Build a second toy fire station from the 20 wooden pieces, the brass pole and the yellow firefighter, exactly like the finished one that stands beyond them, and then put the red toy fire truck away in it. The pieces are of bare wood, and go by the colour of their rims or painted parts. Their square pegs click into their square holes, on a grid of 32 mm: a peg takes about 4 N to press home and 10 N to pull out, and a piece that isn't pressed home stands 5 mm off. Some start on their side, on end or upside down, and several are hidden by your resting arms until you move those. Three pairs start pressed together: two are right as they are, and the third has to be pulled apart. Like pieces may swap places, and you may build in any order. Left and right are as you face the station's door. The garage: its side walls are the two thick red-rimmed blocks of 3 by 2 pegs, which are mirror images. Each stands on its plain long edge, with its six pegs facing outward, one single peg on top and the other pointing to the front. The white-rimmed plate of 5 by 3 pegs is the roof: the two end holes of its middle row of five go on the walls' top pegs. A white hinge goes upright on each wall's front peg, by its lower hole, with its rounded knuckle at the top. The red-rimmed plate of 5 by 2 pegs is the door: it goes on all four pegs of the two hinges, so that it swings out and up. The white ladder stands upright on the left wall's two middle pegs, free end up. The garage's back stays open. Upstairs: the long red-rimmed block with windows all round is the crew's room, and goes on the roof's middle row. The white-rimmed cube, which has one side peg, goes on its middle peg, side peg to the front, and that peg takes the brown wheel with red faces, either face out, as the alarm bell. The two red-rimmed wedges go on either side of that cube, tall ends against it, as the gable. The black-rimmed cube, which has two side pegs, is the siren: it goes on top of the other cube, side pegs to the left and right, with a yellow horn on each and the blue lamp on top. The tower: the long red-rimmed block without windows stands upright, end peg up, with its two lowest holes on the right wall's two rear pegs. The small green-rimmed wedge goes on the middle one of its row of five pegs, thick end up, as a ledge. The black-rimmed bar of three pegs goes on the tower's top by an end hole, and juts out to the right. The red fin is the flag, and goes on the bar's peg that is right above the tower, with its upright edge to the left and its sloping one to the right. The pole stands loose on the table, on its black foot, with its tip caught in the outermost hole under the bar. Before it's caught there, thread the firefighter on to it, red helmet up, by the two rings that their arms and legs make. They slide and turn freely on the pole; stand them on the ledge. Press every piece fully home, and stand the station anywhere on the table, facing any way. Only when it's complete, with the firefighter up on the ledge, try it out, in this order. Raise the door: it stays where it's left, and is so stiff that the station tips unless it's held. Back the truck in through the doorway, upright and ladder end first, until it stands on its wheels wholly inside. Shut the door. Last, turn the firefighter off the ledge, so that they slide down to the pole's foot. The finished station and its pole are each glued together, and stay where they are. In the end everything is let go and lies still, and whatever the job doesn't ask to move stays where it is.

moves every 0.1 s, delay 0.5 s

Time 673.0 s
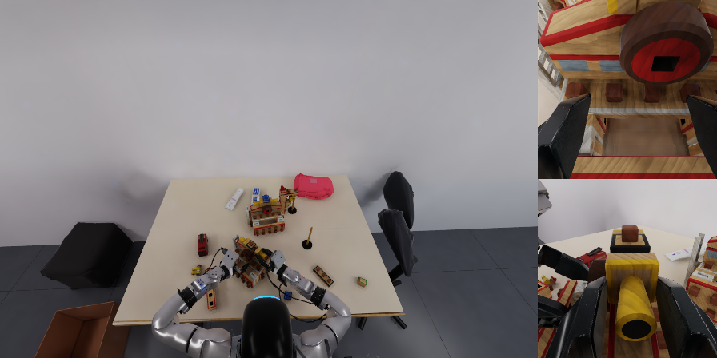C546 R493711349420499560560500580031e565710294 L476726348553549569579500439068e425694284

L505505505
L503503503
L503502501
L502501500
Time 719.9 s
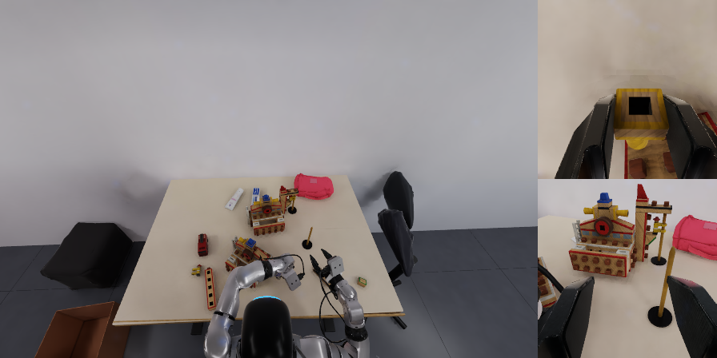C546 R551699343454508589589502546050e573715265 L518743336496600506417500444031e483683312

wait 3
R501495494502502498500 L499485500498498497490
R502490488504504497500 L499470499495495494490
R502487485506505496500 L500463498494494492490
R499490492509505495500 L502463495491494491490
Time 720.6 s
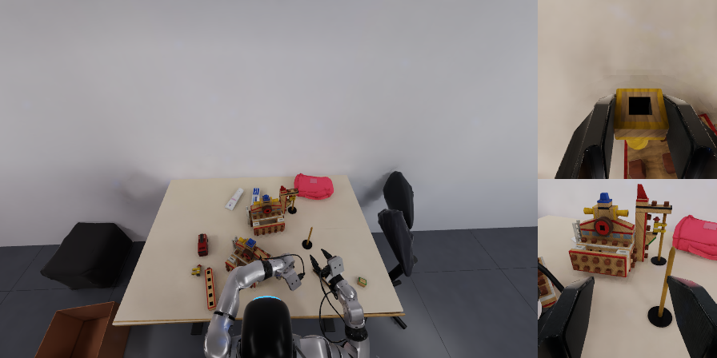C546 R551699343454508589589502546050e573715265 L519743335496600505418500443031e482683312

R497495500511505493500 L501462494490493489490
R497498504512506492500 L501465495490493489490
R489504504514504491500 L500464496490491488490
R481506503517502489500 L500463494488491486490
R470509498519497488500 L498462497487488484490
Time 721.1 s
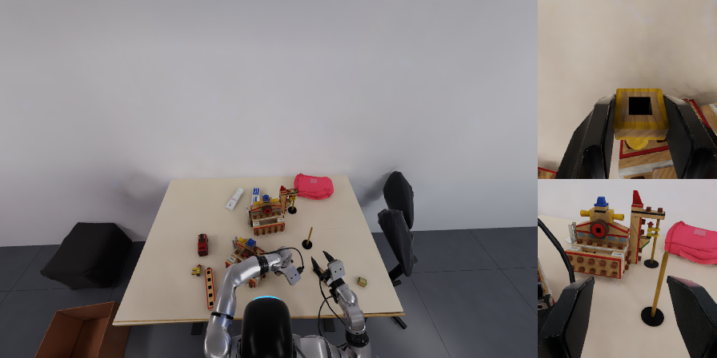C546 R551697339458506591591496542050e573716262 L518733336503600500422502438031e478678313

R462509493520493487500 L498466495486488484490
R459510486518490490500 L499472495487489485490e485490497
R458510482517488492500 L499476496488490486490e485491497
R465508484513490495500 L499483496490493489490
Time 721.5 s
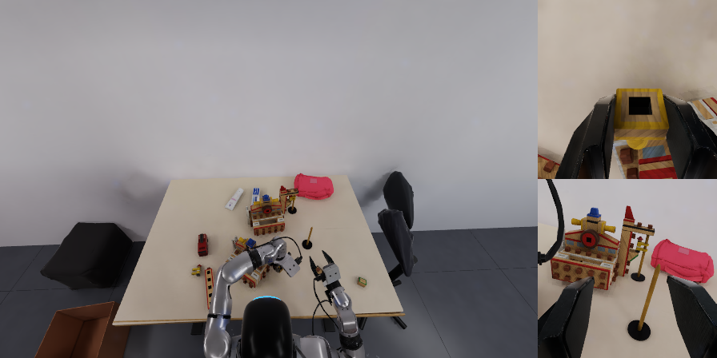C546 R549697340464495593592482535050e569720260 L517720335516598490429504430031e473673313

R465508481511488497500 L498487498491492489490
R464509478510487498500 L498487498491492489490
R467509478509487499500 L499488497491492489490
R466510477509485500500 L499488497491492489490
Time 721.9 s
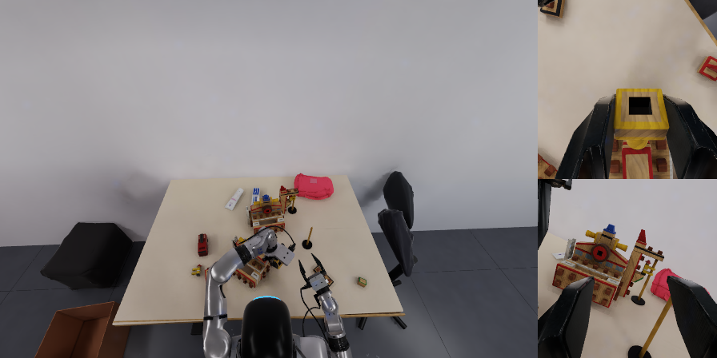C546 R538700337456480588586463535050e563725256 L515708334536591479441505419031e467670312

R465511475509484502500 L498488497490492488490
R469511476507485502500 L499489497491493489490
R467512479506484503500 L499489497490492488490
R464515481505482504500 L498488496489490486490
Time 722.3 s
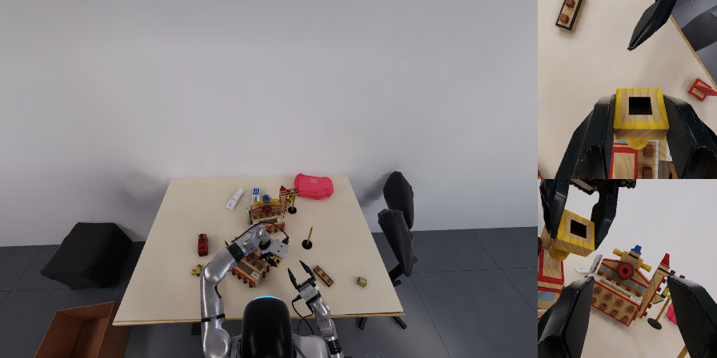C546 R528703332446472579580456539050e559727252 L514703334547584475449503414031e462669311

R471511487504486504500 L499491497491493489490
R475509498502489503500 L499490496491493488490e486501495
R475507510501492503500 L499489497490491487490e485502494
R481505509500494503500 L496490496487489485490
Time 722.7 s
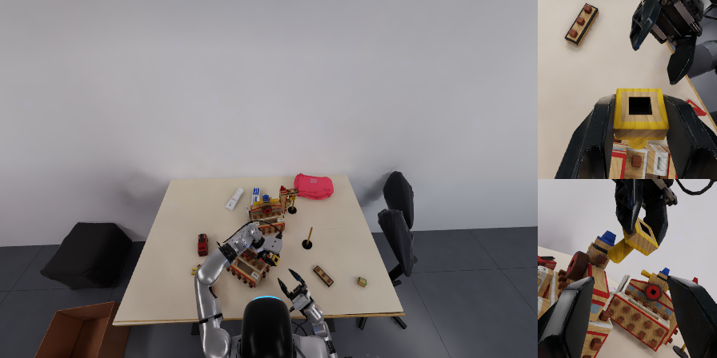C546 R517707324432464565572450548050e555728251 L512699333562573472459499409031e457670310

R489504502499497502500 L497490496486489484490
R495501497 L497488496486489483490
R496498497 L497487496487489483490
R496498498 L497488496487489483490
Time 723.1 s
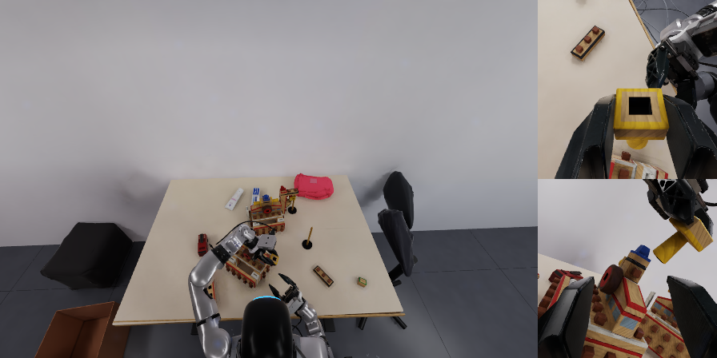C546 R509711321425460553566449556050e553730255 L511696333573563472468495406031e452671309

R496498498 L497488496487489483490
R496498498 L497489496487489483490
R496497497 L498489496488489482490
R496497497 L497490497488488482490
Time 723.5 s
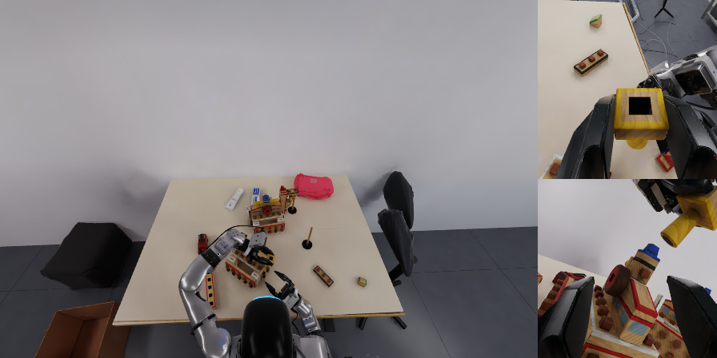C546 R505713324423460550564450558050e551732259 L508693332588542476482483403031e444675306

R497497498 L496491497488488482490
R497498498 L497492497488489482490
R498498498 L496494498488489483490e487521485
R498498498 L496497498488489483490e489525485
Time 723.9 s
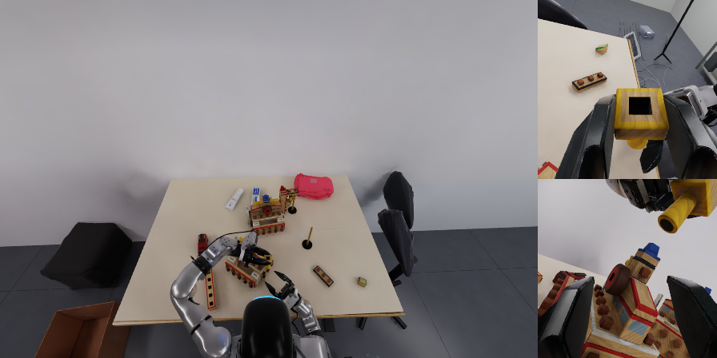C546 R505713324423460550564450558050e551732259 L506691332597522486493469405031e437679301

R498498499 L495497498489488483490
R498498499 L496496498491488482490
R498498499 L495498499492487482490
R498498499 L495503499492488483490
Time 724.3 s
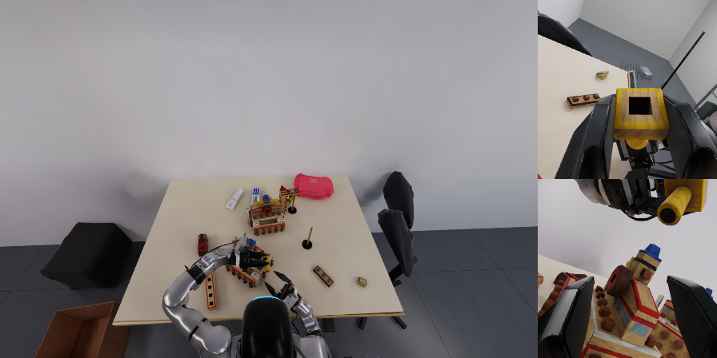C546 R505713324423460550564450558050e551732259 L503691331600501500500455411031e432684296

R498498499 L495510500491488483490
R498498498 L496513500492489485490e505533482
R498498499 L497515500494491489490e507531483
R498498499 L498513499496494493490
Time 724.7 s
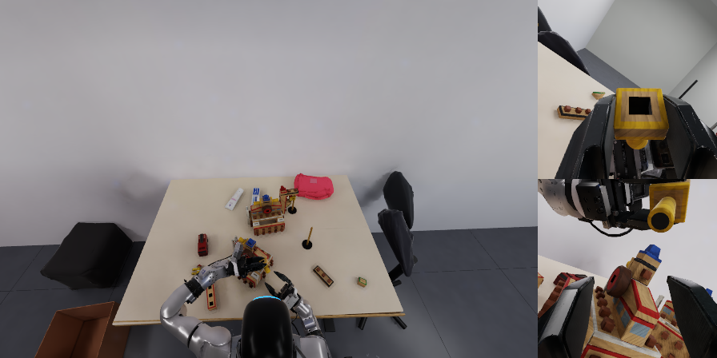C546 R505713323423459550564450558050e551732259 L501694331598486514503441419031e429694291

L499509499498495495490
L499509499498496496490
L500509498499497497490
L500510498498498498490e507516490
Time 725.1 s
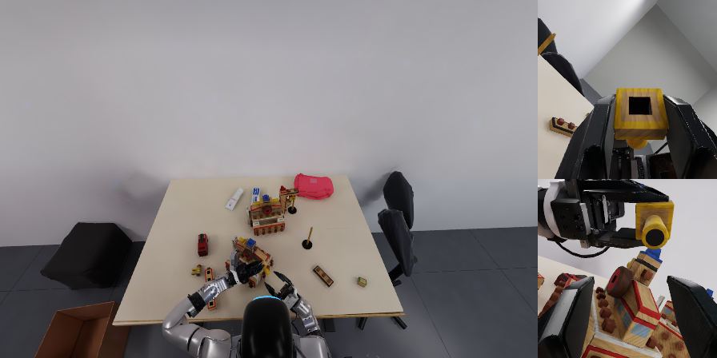C546 R505713323423459549564450558050e551732259 L499700331589469533501429430031e429706284

L500509497498499498490e508517489
L500509498498499498490
L500508499499498499490
L501505497
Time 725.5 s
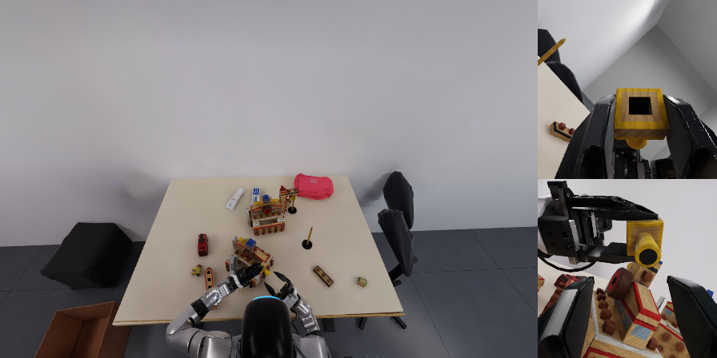C546 R504712323423459549564450558050e551732259 L499703332585465540501426432031e431712280

L501502497
L501501496
L501501496
L501501496
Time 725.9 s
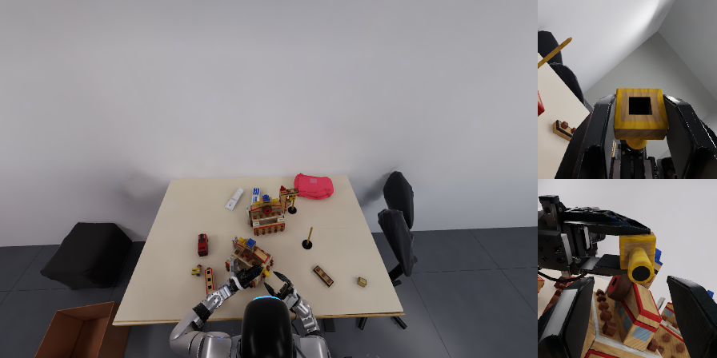C546 R504712323423459549564451559050e551732259 L499706332583463543501425434031e433717278

L502500496
L502500496
L502500497
L502500497
L501500497
L501500497
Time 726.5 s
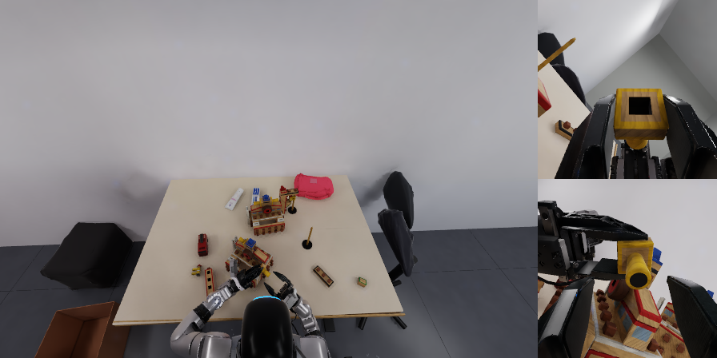C546 R504712323423458549564451559050e551732259 L498707332582463544501424435031e434717277

L501500497
L501500497
L501500497
L501500498
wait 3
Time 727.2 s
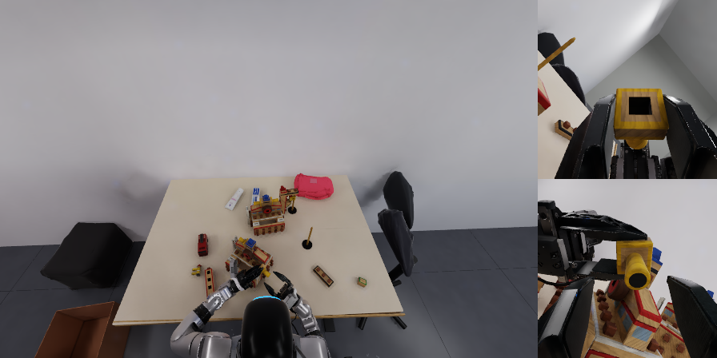C546 R504712323423458549564451559050e551732259 L498707332582463544501424435031e434718277

R495496504
R490493508
R491494507500500499500
R492495506
R492495506
R492494507
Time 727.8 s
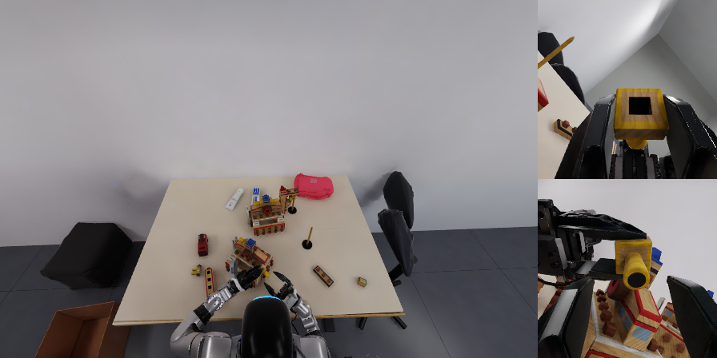C546 R504712323423459549564451559050e551732259 L499707331582463544501424435031e434718276

R494497504
R495497504500500499500
R494496504
R494495504
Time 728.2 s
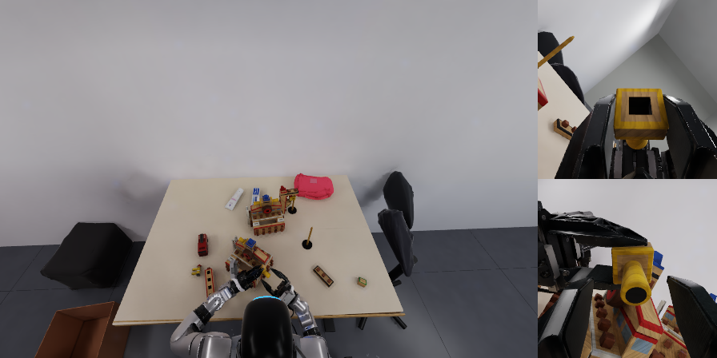C546 R501710326423459549564451559050e549733261 L499707331582463544501424435031e434718276

R495496503
R495497503500500499500
R496497502
R498498501
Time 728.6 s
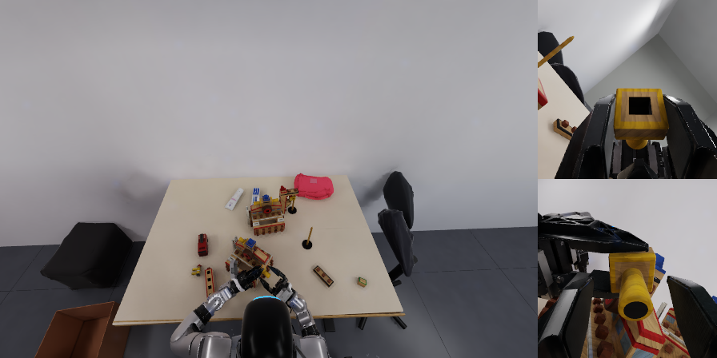C546 R499709327423460550564450559050e548733263 L499707331582463544500424435031e434718276

R499498501500499500460
R499499500501499500460
R499499500501499500463
R500499500501500500470
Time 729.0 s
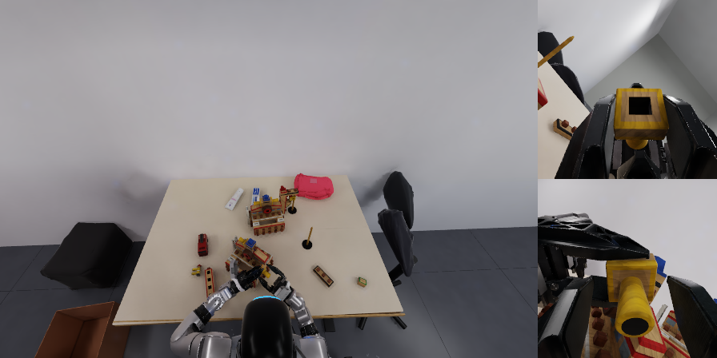C546 R498708328423460550564450559050e547733264 L499707331582463544500424435031e434718276

R500499500500500500470
R500499500500500500470
hold
hold
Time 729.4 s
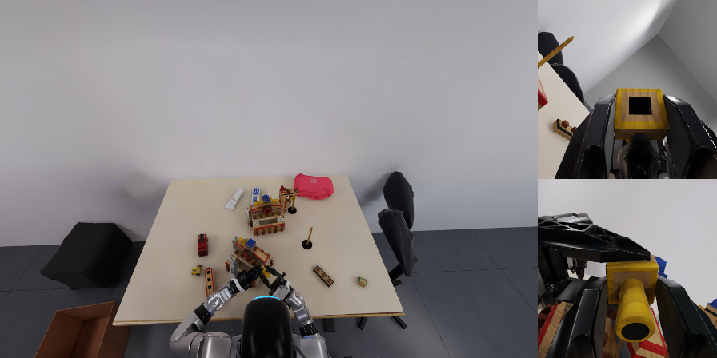C546 R497708329423461550563450559031e547733265 L499707331582463544501424435031e434718276

hold
hold
L500500500500500500515
L500500500500500500515
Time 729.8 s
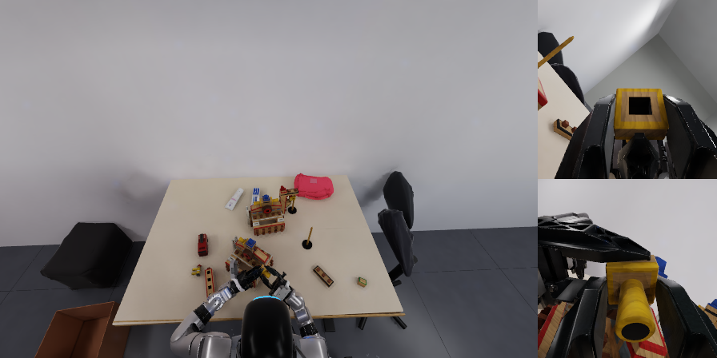C546 R497708329423461550563450559031e547733265 L499707331582463544501424435031e434718276

L500500500500500500513
hold
hold
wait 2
L497501499
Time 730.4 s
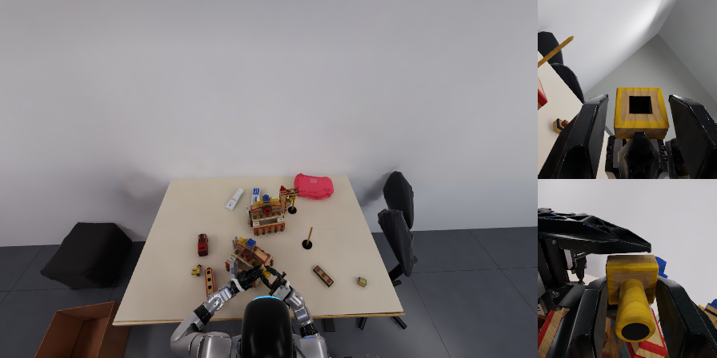C546 R497708329423461550563450559031e547733265 L499707331582463544500424435044e434718276

L493503497
L489504495
L487504495
L489503496e499502490
L491502497e501504491
L492503498
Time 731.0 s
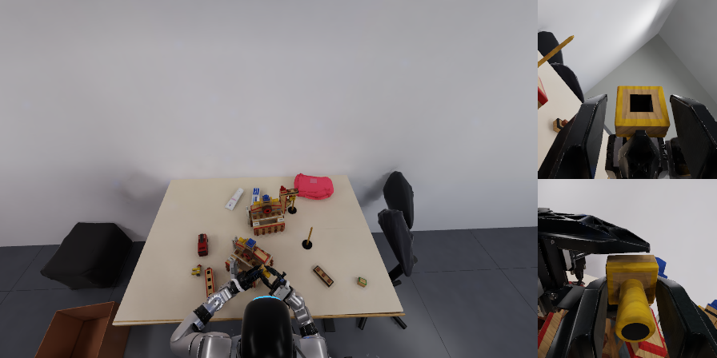C546 R497708329423461550563450559031e547733265 L499707331582463544500424435045e434718276

L492503498
L492504497
L491504497
L493503498
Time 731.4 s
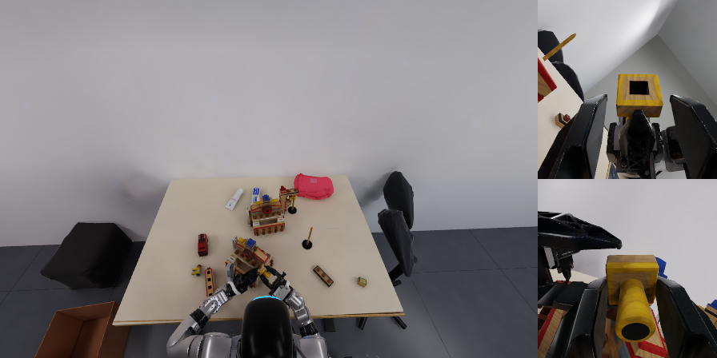C546 R497708329423461550563450559031e547733265 L495709329582463544500424435045e432717273

L495502499e502504495
L497501500e503505496
L498501501
L499501501
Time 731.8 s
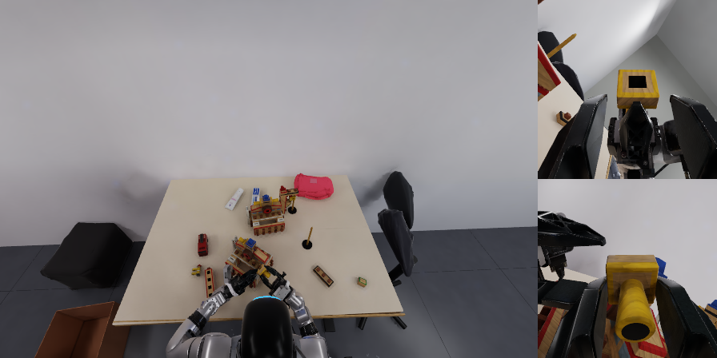C546 R497707329423461550563450559031e547733265 L492710327582462544500424435045e432718271

hold
hold
hold
hold
